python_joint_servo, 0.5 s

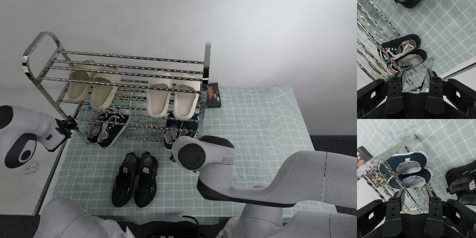R joints 71 -47 -22 -162 -53 131 165, 305 -43 313, 53 8 -84, -69 61 -38, 36. L joints -36 -73 51 -156 51 114 73, 366 417 332, 39 -7 -92, -62 72 -32, 36. Camera -84 -36 1091, 55 0 -83, -2 -100 -1
right.servo_j([1.236, -0.814, -0.377, -2.820, -0.919, 2.278, 2.879])
right.gripper.move(0.036)
left.servo_j([-0.631, -1.280, 0.888, -2.727, 0.893, 1.993, 1.274])
left.gripper.move(0.036)

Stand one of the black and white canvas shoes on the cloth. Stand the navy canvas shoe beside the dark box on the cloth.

right.servo_j([0.958, -0.652, -0.294, -2.891, -0.649, 2.628, 2.892])
right.gripper.move(0.031)
left.servo_j([-0.772, -1.124, 0.981, -2.724, 0.979, 1.980, 1.412])
left.gripper.move(0.031)
